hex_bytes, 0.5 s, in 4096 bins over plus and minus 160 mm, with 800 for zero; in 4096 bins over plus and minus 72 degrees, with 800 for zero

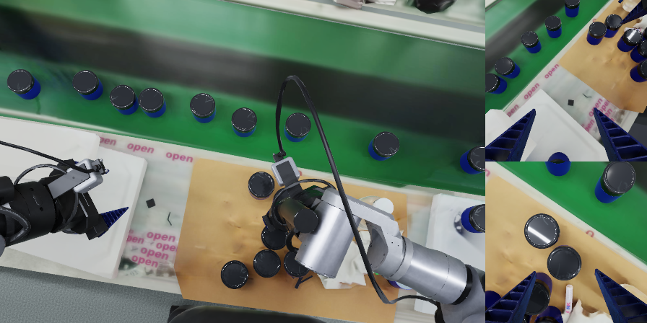R 102 931 112, -14 94 32, 91 -1 42, 84. L -242 826 120, 55 77 32, 50 0 -87, 80. Camera 1023, 0 98 21, 100 0 0

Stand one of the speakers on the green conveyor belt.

7767F0A677FF7FF80131180080080080080080034B
